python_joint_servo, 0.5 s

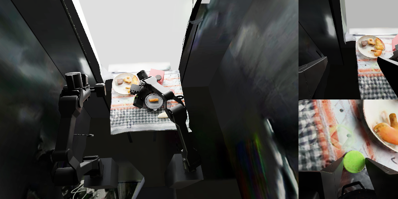R joints 26 133 104 -42 -22 -46, 440 29 38, 12 46 -88, 97 -25 0, 35. L joints 1 70 74 -43 0 1, 357 255 297, 77 1 -63, 1 -100 -1, 86. Camera -159 -20 984, 53 -3 -85, -6 -100 0
right.servo_j([0.448, 2.318, 1.812, -0.731, -0.377, -0.802])
right.gripper.move(0.035)
left.servo_j([0.018, 1.222, 1.285, -0.747, 0.004, 0.009])
left.gripper.move(0.086)

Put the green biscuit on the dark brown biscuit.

right.servo_j([0.304, 2.087, 1.762, -0.796, -0.235, -0.435])
right.gripper.move(0.000)
